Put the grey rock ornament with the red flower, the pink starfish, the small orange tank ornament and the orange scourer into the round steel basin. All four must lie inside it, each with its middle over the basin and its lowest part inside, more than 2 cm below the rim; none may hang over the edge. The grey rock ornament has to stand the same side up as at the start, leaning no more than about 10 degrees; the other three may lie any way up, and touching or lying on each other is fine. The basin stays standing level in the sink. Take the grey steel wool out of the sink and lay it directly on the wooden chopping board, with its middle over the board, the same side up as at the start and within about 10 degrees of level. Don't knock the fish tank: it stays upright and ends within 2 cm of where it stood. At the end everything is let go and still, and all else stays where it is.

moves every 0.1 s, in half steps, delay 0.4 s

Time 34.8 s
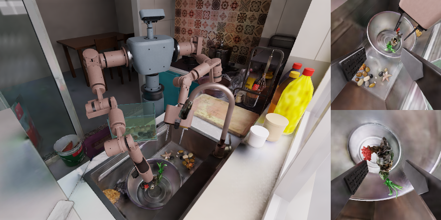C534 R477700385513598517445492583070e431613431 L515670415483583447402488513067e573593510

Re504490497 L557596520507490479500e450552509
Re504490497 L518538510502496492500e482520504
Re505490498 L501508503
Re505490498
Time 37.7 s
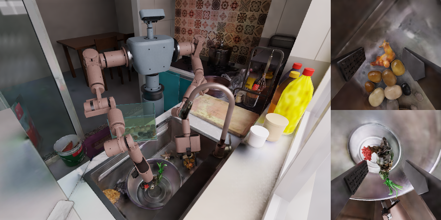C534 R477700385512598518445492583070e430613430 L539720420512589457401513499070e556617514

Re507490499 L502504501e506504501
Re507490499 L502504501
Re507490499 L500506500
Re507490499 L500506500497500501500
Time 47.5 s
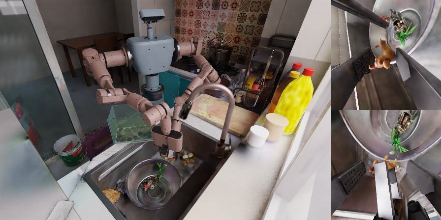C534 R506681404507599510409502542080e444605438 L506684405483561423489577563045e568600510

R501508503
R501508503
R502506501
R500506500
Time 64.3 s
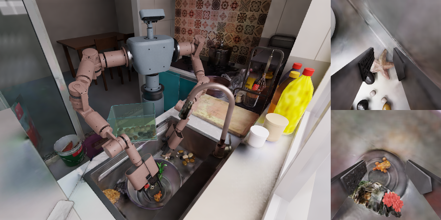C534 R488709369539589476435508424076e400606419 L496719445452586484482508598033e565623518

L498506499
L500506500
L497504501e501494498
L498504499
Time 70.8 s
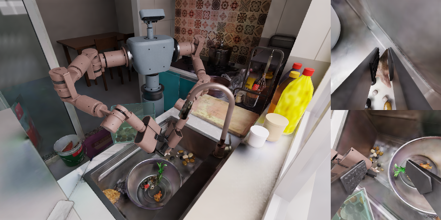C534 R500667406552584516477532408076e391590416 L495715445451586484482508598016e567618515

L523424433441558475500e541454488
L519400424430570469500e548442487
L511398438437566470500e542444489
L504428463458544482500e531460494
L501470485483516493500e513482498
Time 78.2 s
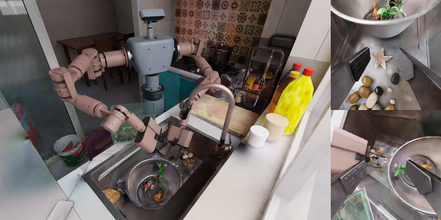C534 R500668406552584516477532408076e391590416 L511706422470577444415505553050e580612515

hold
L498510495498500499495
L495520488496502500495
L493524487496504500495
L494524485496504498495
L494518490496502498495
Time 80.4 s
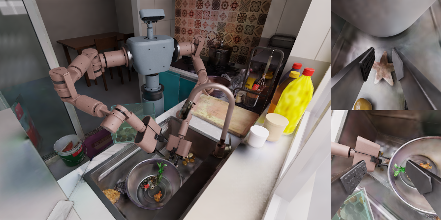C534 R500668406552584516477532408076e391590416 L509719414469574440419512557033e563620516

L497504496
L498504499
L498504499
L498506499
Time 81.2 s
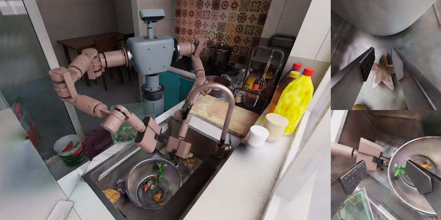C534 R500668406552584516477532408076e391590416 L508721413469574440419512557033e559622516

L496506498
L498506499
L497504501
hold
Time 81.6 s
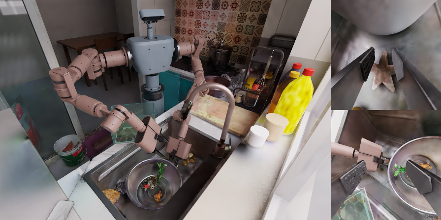C534 R500668406552584516477532408076e391590416 L508722412469574440419512557033e557624517

hold
hold
hold
L498500499500500500495
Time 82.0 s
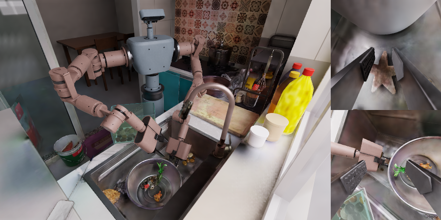C534 R500668406552584516477532408076e391590416 L508723412469574440419512557033e555625518

L497500501500500500495
L499500502499500502495
L503500499500500500495
L503500499500500500495
L500500500500500500495
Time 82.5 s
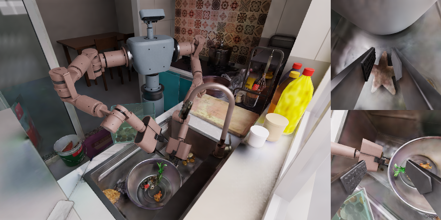C534 R500668406552584516477532408076e391590416 L507723413468574441418510557028e555625518

L497502501500500500495
L498500499500500500495
L500500500500500500495
L500500500500500500495
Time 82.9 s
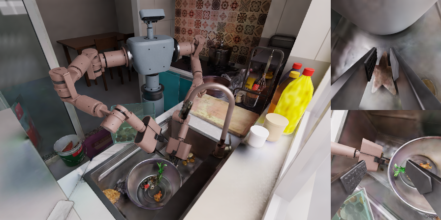C534 R500668406552584516477532408076e391590416 L508723412469574440418511557022e555625518

L500500500500500500495
L500500500500500500495
L500500500500500500495
L500500500500500500495
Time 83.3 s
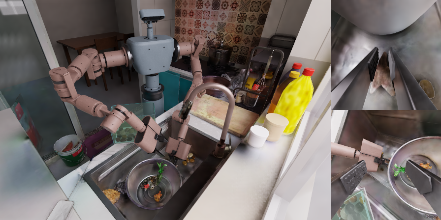C534 R500668406552584516477532408076e391590416 L508723412468574440418511557017e555626518

L500500500500500500495
L503488499500500500507
L503476499503500499500
L507470495
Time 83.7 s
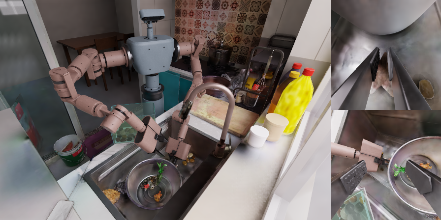C534 R500668406552584516477532408076e391590416 L508723412468574440418511557014e556625518

L507470495
L506472497501504498500
L506472497
L502484496
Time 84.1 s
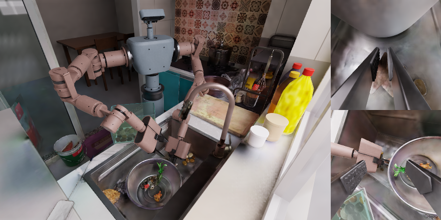C534 R500668406552584516477532408076e391590416 L507719412468575442418509557014e558621516

L502494496
hold
hold
hold
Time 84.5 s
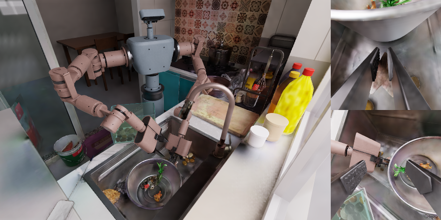C534 R500668406552584516477532408076e391590416 L508714412468575442419510558014e562616514

L506498501504494505500e501496498
L519490499513478514500e511488497
L534478496523458529500e522478494
L542468498530442541500e532468492
L541458500535434549500e539462491
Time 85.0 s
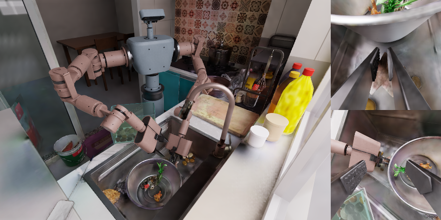C534 R500668406552584516477532408076e391590416 L509714412468576443416506555014e563614513

L532450504537436550500e538460493
L520444509539438551500e537458495
L510444510535448544500e534462496
L502452508527460535500e528470499
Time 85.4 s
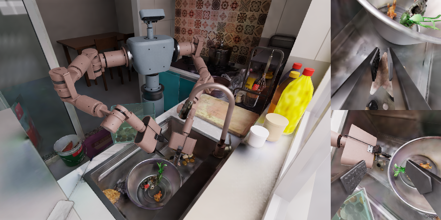C534 R500668406552584516477532408076e391590416 L516707412467579449406468511014e569609512

L500468504515476522500e519480499
L502486501505492507500e509492500
hold
hold
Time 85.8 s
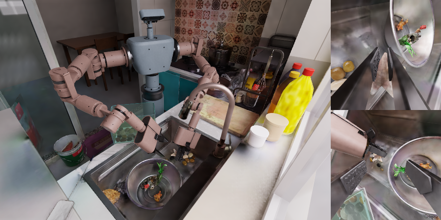C534 R500668406552584516477532408076e391590416 L518697414461580455423444469014e574603511

hold
hold
L496498498502494505500e500500500
L488492489505480516500e496504500
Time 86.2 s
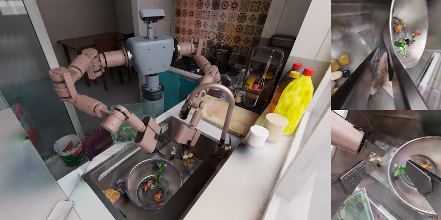C534 R500668406552584516477532408076e391590416 L518696414460580455425443467014e576601511

L477484479512466529500e491508500
L472476471515454540500e487510500
L468470467517448548500e488510500
L472470467519450549500e487510500
L477472467518454546500e487510500
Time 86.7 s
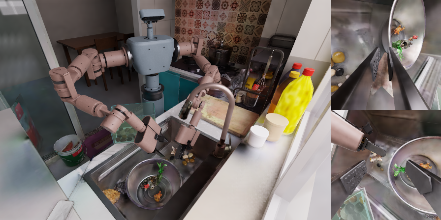C534 R500668406552584516477532408076e391590416 L517694412458577452438437453014e575602511

L483476473514464537500e490508501
L490486485508478523500e496504500
L496496495503492506500e498502499
hold
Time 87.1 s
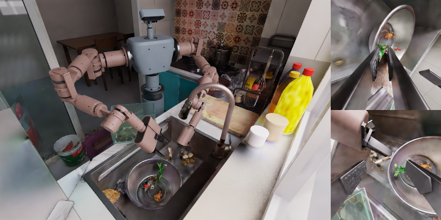C534 R500668406552584516477532408076e391590416 L511688405451568445486432428014e573604511

hold
hold
hold
R500500500502502501500e500500500
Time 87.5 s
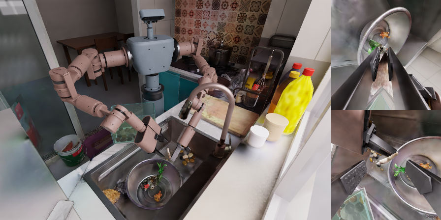C534 R500668406552584516477532408076e392590416 L510686403450565443500434425014e572605512

R502500501505508503500e507498499
R505502503510514507500e516494500
R504504505511520513500e527490501
R506502506515526515500e531486501
R508502507516530518500e536484501
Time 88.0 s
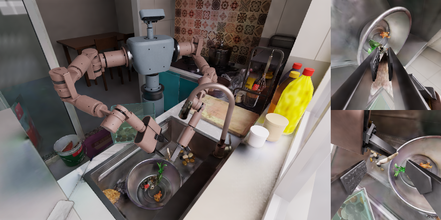C534 R500668406551585516472534410076e393590416 L510686403450565443500434425014e572605511

R507502504515534519500e541482504
R509500505513534518500e541480504
R507498504513536518500e542480507
R505498503512536520500e542480507
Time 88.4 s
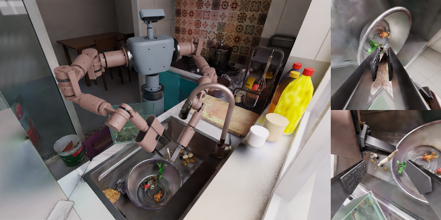C534 R501669407544588516448539424076e399587417 L510686403450565443500434425014e572605511

R504496500508532518500e541482509
R506494501506530515500e532482508
R504496500505526512500e526486507
R503496499504518509500e521490507
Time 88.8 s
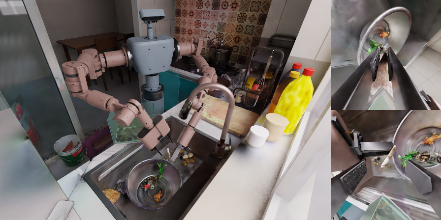C534 R502669408535593514424537446076e407584418 L510686403450565443500434425014e572605511

R500498500502510505500e511494504
Re504496502
hold
hold
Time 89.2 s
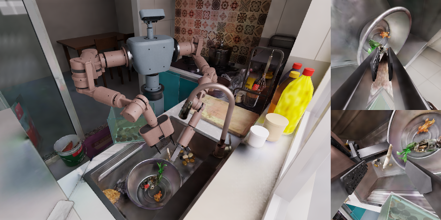C534 R502668408529595512413532461076e412581419 L510686403450565443500434425014e572605511

hold
hold
R502510501500502500495
R504522502500502500495
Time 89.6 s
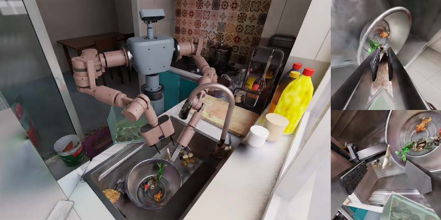C534 R502668407529595511413531462076e413581419 L510686403450565443500434425014e572605511

R504526502500500500491
R503524504500500500491
R503522504500500500491
R502514501500500500491
R501512503502500501491
R504514502500500500491
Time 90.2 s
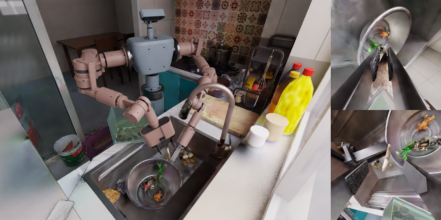C534 R503673408529595511413531462063e413583420 L510686403450565443500434425014e572605511

R505516503500500500491
R504514502500500500491
R504512502500500500493
R502510501
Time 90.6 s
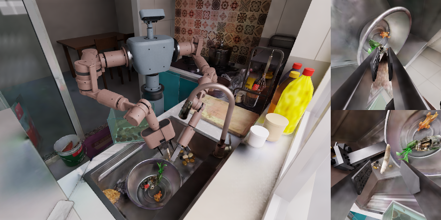C534 R504675408529595511413531463050e414585420 L510686403450565443500434425014e572605511

R502510501
R502510501
R504508502
R502508501
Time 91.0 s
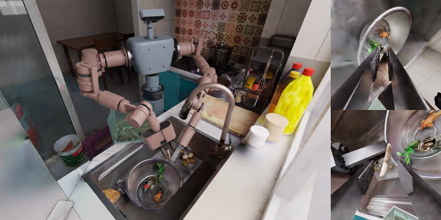C534 R504677409529595511413531463043e415586420 L510686403450565443500434425014e572605511

R502508501
R502506501
R502506501
R500506500
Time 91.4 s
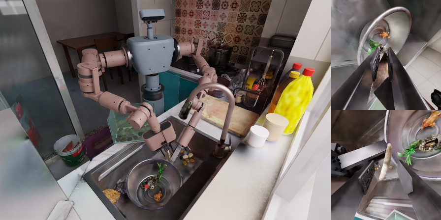C534 R505679409529595511413531463042e416587420 L510686403451565443499434425014e572605512

R500506500
R502504501
R502504501
R502506501
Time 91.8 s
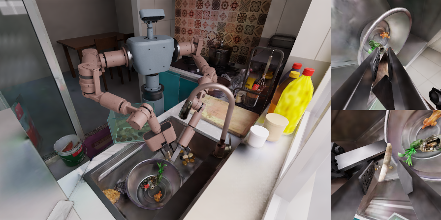C534 R505680409529595511413531463042e416588420 L510686403451565443500434425014e572605512

R502506501
R500506500
R500504500
R502504501
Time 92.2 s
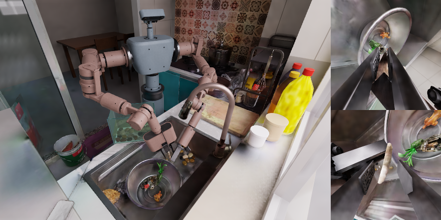C534 R505681409529595511413531463042e416588421 L510686403451565443500434425014e572605512

hold
hold
hold
hold
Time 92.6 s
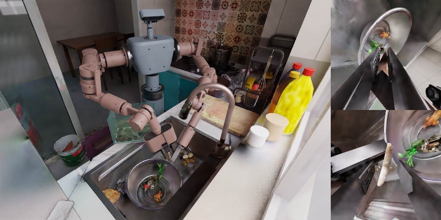C534 R506682409529595511413531463042e417589421 L510686403451566443500434425014e572605512

hold
R500502500500500500495
R500502500500500500495
R498500499500500500493
R498500499500500500493
R500500500500500500493
R500500500500500500493
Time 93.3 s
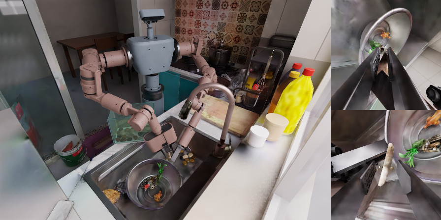C534 R506682409529595511413531462039e417589421 L510687403451566443499434425014e572605512

R500500500500500500493
R500500500500500500493
R500500500500500500493
R500500500500500500493
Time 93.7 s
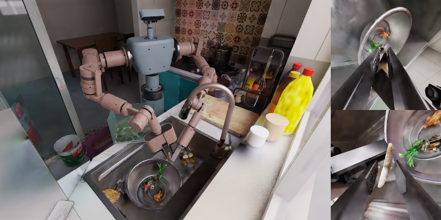C534 R506682409529595511413531462027e417589421 L510686403451565443500434425014e572605512

R500500500500500500493
R500500500500500500493
R500500500500500500493
R500500500500500500493
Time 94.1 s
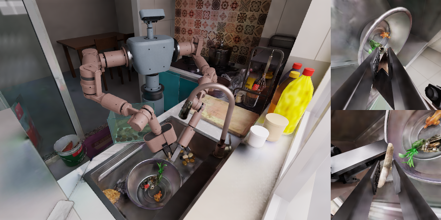C534 R506682409529595511413531462019e417589421 L510686403451565443500434425014e572605512

R500500500500500500495
R500500500500500500495
R502500501500500500506
hold
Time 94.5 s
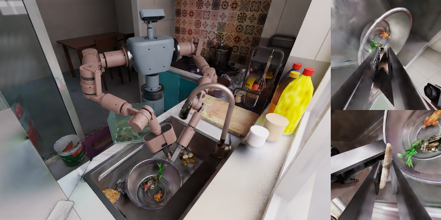C534 R505683409528595511412531462015e417589421 L510686403451566443500434425014e572605512

hold
hold
L500500500500500500517
L500498500500500500517
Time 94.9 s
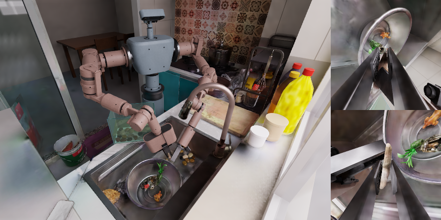C534 R505683409528595511412530462015e417589421 L510686403451566443500434425014e572605512

L500500500500500500505
hold
hold
hold
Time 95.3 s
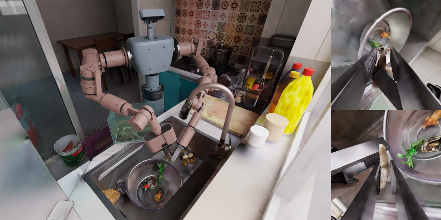C534 R505683409529595511413531462013e417589421 L510686403450565443500434425030e572604511

L506492506
L511484513
L519480515
L519480515
L514484512
L514482512
